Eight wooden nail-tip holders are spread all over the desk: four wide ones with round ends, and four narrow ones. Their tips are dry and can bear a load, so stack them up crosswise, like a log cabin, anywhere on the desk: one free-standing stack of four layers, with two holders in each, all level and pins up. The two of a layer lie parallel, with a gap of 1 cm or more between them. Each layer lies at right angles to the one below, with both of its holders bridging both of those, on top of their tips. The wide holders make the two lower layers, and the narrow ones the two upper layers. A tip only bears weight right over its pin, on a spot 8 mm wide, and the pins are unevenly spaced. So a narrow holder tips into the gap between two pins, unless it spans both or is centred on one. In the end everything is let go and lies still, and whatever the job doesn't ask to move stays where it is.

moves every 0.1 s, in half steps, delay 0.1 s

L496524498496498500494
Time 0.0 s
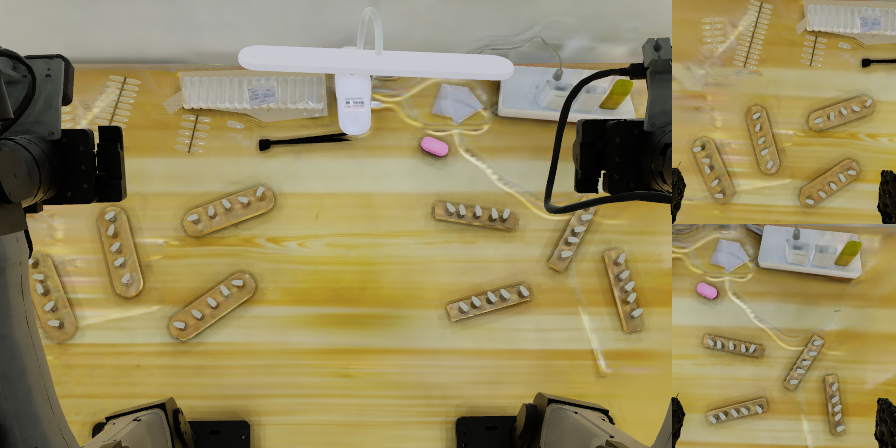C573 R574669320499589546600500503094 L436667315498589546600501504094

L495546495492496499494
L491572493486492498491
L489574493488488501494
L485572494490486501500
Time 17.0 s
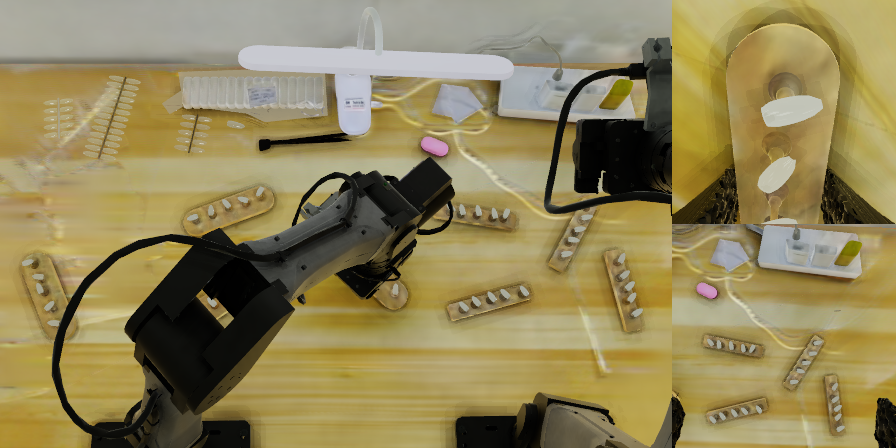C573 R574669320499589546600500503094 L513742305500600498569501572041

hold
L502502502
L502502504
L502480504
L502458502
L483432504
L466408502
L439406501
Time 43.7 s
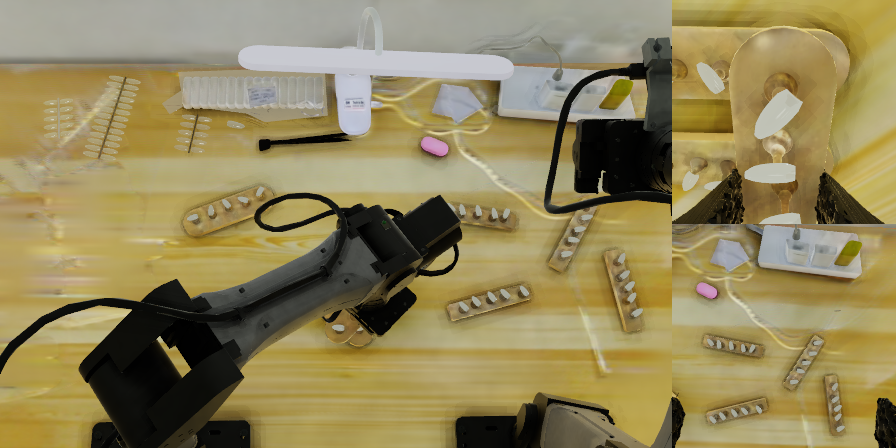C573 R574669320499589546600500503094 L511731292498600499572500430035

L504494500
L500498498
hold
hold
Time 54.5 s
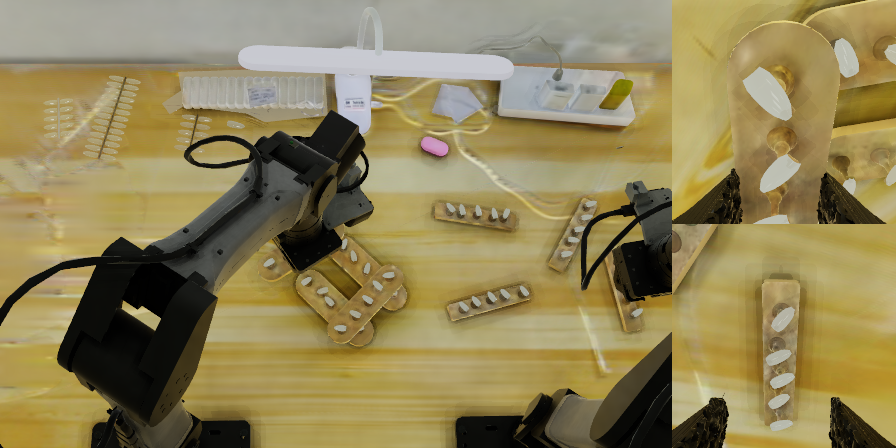C573 R599730300500600503599499517052 L490734310497600495559497419036

R501514478492500503500 L534456498509472495490
R499514478492498503500 L530458502509478495490
R498512482492498503500 L526462505509482495490
R497506488 L526466499509486495490
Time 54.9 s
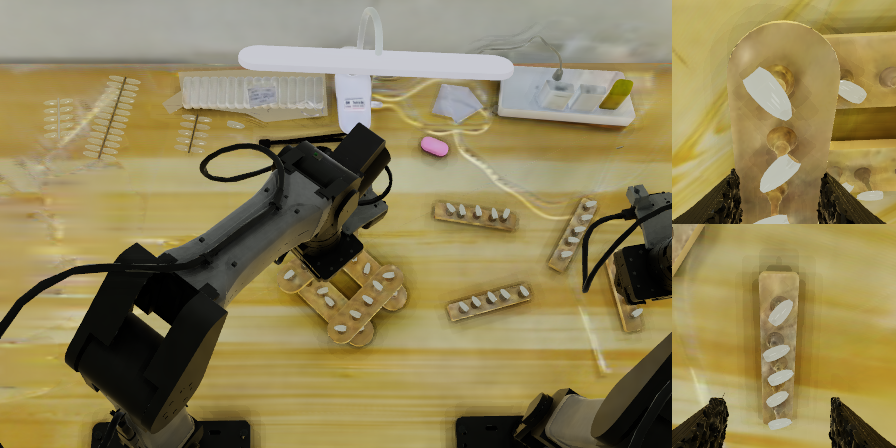C573 R600731299500600501599500517052 L495733307497600496568499427036

R497502494 L524468501507488495490
R499500494 L520468504507490495490
R497500496 L517470506507492495490
R497500496 L519474506507496495490
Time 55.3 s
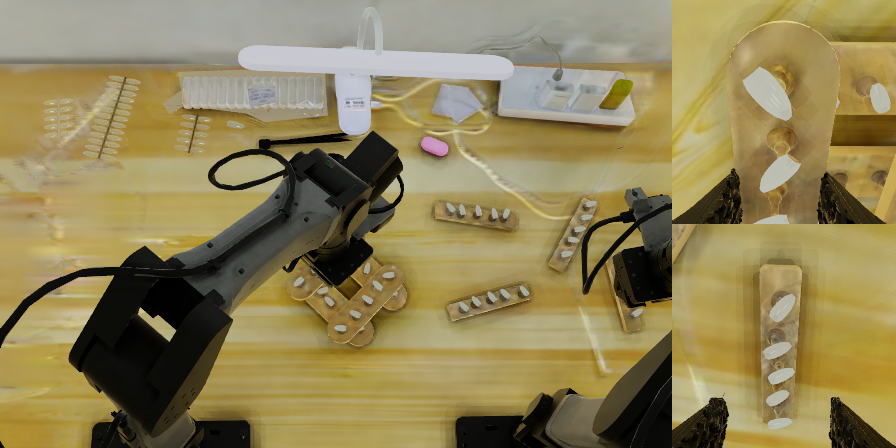C573 R600732298500600500598500518052 L498733305497600496572499430036

R497500496 L521478507507498495490
R497500496 L519478508507498495490
R497500496 L517478510507498495490
R497500496 L512478514507498495490
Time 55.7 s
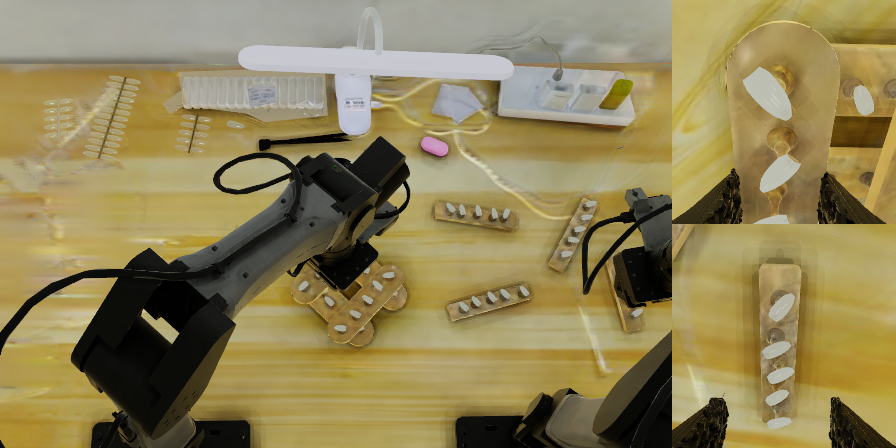C573 R600732298500600500598500518052 L499733304497600496572499431036

R496500498 L512478514507500495490
R498500498 L512478516507500495490
L512478516507500495490
L510480513507500495490
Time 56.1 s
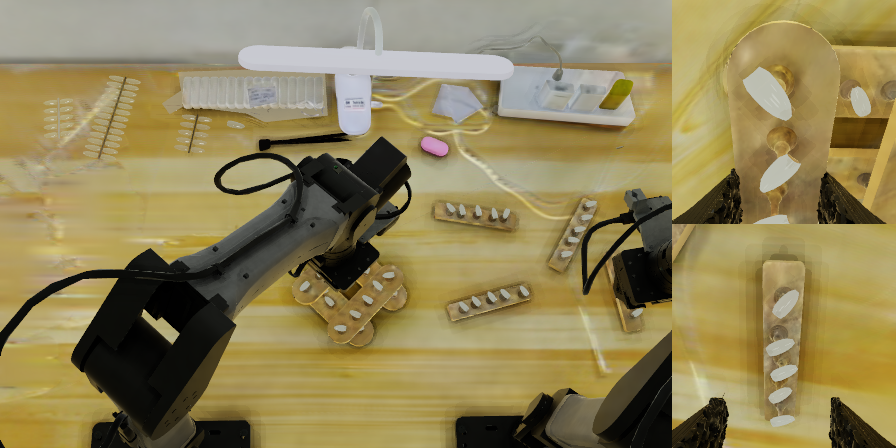C573 R600732298499600499598501518052 L500733304498600497573499431036

L507484509
L502488504
L502490502
L502490502
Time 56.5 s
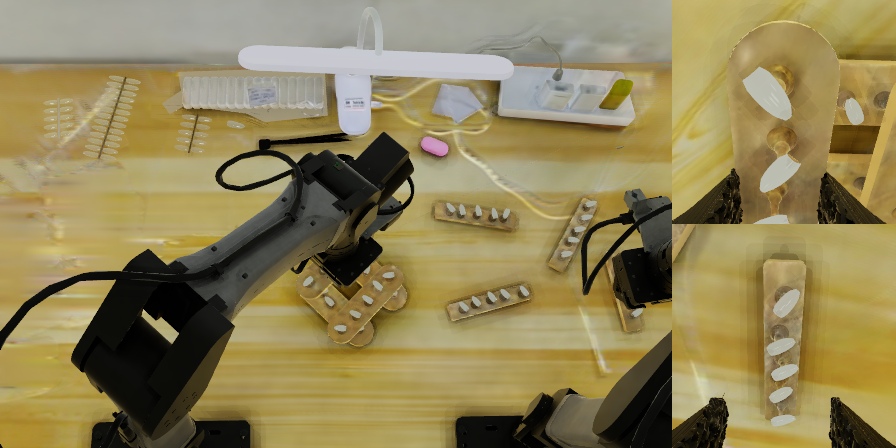C573 R599732298499600499598501518052 L501732306499600498573499431036

L500492500
L500492500
L500494500
hold
